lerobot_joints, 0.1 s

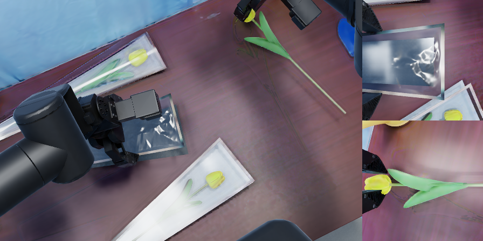R joints -84 -29 101 -41 95 -66 -11, 556 -321 65, 10 2 -99, -29 96 -1, 28. L joints -82 30 -105 -102 33 47 -40, 410 28 66, -5 -28 -96, -98 21 -1, 96. Camera 162 28 1090, 22 -10 -97, -43 -90 0
{"right_j1.pos": -84.4, "right_j2.pos": -29.1, "right_j3.pos": 101.2, "right_j4.pos": -40.6, "right_j5.pos": 95.4, "right_j6.pos": -66.2, "right_j7.pos": -10.8, "right_grip.pos": 25, "left_j1.pos": -82.0, "left_j2.pos": 30.4, "left_j3.pos": -104.6, "left_j4.pos": -102.0, "left_j5.pos": 32.5, "left_j6.pos": 47.3, "left_j7.pos": -40.5, "left_grip.pos": 89}

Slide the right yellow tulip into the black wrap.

{"right_j1.pos": -81.8, "right_j2.pos": -33.2, "right_j3.pos": 93.8, "right_j4.pos": -42.6, "right_j5.pos": 83.8, "right_j6.pos": -68.9, "right_j7.pos": 4.9, "right_grip.pos": 19, "left_j1.pos": -82.0, "left_j2.pos": 30.4, "left_j3.pos": -104.6, "left_j4.pos": -102.0, "left_j5.pos": 32.5, "left_j6.pos": 47.3, "left_j7.pos": -40.5, "left_grip.pos": 78}
